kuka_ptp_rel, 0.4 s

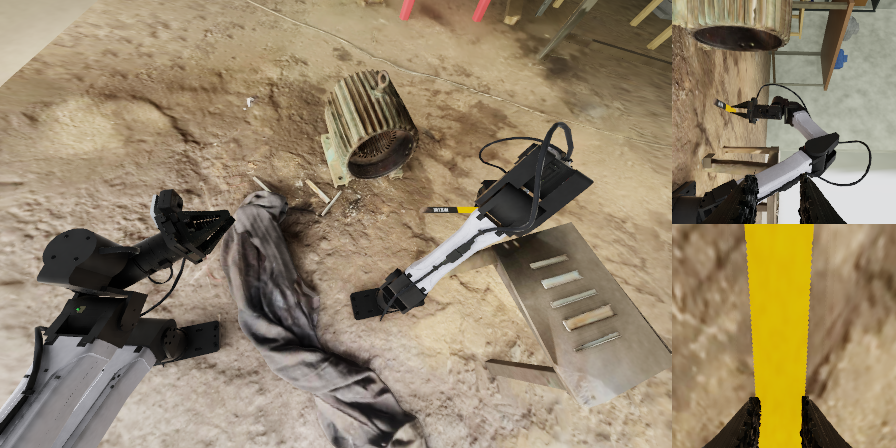R joints -61 126 101 -60 0 38, 216 -650 45, 4 -7 -100, -99 16 -5, 22. L joints -14 31 14 16 51 -90, 185 80 246, 41 -91 -1, 1 0 100, 23. Camera -43 -46 651, 41 -18 -90, -20 -97 10

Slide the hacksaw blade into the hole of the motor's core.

R: PTP_REL {A1 1.08, A2 0.62, A3 2.60, A4 -2.77, A5 0.82, A6 20.49}
R: GRIP(0.2)
L: GRIP(22.6)
